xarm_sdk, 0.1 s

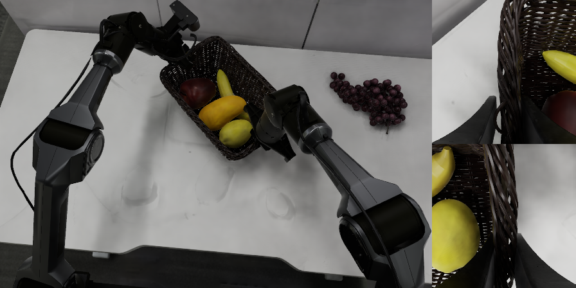R 360 -72 112, 8 9 -99, -69 -71 -12, 15. L 556 133 113, 29 -40 -87, -68 -73 11, 18. Camera 13 -12 937, 37 5 -93, 13 -99 0
right.set_servo_cartesian([360.3, -71.5, 112.4, -173.2, 0.4, -44.1])
right.set_gripper_position(124)
left.set_servo_cartesian([555.8, 133.1, 113.3, 172.9, -29.0, -39.7])
left.set_gripper_position(155)

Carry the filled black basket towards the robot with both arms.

right.set_servo_cartesian([317.9, -72.4, 111.3, -173.0, 0.1, -44.2])
right.set_gripper_position(0)
left.set_servo_cartesian([515.0, 127.6, 111.0, 173.2, -29.5, -40.6])
left.set_gripper_position(0)
